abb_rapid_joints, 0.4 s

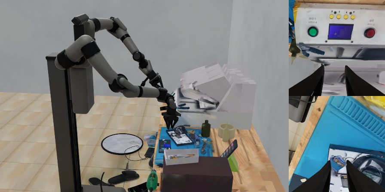R joints -34 -2 -47 -56 -56 8 -77, 503 29 42, -5 -1 -100, 85 53 -5, 23. L joints -79 65 -102 -109 -73 -3 -31, 434 239 220, 62 3 -79, -5 100 0, 32. Camera 562 -1744 889, -11 93 -34, 99 12 0
T_ROB_R: MoveAbsJ [-34.1,-2.2,-46.8,-55.8,-56.4,7.6,-77.4], vmax, fine, tool0;
T_ROB_R: g_MoveTo 23.3;
T_ROB_L: MoveAbsJ [-79.4,64.5,-101.5,-109.0,-73.2,-3.3,-31.0], vmax, fine, tool0;
T_ROB_L: g_MoveTo 31.6;

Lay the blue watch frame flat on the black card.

T_ROB_R: MoveAbsJ [-34.4,19.3,-52.5,-79.3,-46.9,12.0,-78.3], vmax, fine, tool0;
T_ROB_R: g_MoveTo 13.2;
T_ROB_L: g_MoveTo 32.0;
